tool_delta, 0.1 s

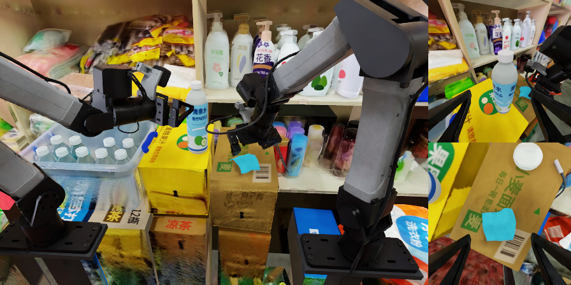R 104 422 632, -14 91 38, 94 0 34, 98. L -102 274 628, 64 20 75, 76 -1 -65, 98. Camera 683, 0 54 84, 100 0 0

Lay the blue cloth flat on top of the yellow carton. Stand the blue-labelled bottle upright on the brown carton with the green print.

R498500511501500499500 L500504506500501500500
